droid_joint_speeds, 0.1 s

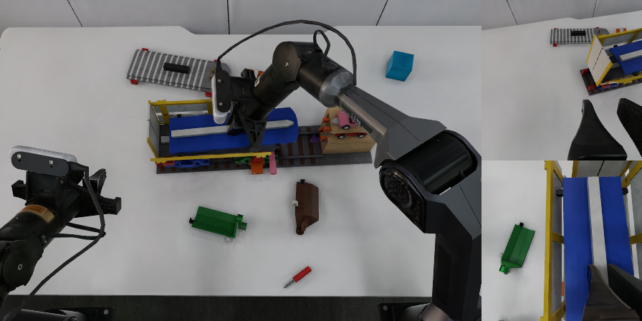R joints 31 124 -100 27 59 -74, 370 18 156, -4 47 -88, 100 6 -1, 14. L joints -9 46 -20 -9 18 10, 244 259 232, 75 -15 -65, -20 -98 0, 32. Camera 11 5 845, 38 0 -92, -2 -100 -1

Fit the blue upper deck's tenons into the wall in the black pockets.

[0.05, 0.12, -0.02, 0.03, -0.11, 0.01, 1.00, 0.00, 0.00, 0.00, 0.00, 0.00, 0.00, 0.68]
